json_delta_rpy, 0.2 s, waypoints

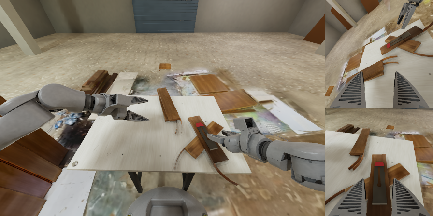R 411 -241 136, 72 18 -68, 24 -97 0, 73. L 483 110 231, 46 -67 -57, -81 -7 -58, 84. Base. Camera 55 24 629, 75 1 -67, 0 -100 -1

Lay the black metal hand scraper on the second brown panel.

{"right": {"position": {"x": -1.9, "y": -0.1, "z": 1.0}, "rotation": {"roll": -0.1, "pitch": 0.1, "yaw": 0.0}, "grip": 0.62}, "left": {"position": {"x": -0.1, "y": -0.2, "z": 0.1}, "grip": 0.71}, "base": {"forward": -0.1, "left": 0.0, "turn_left": 0.0}}
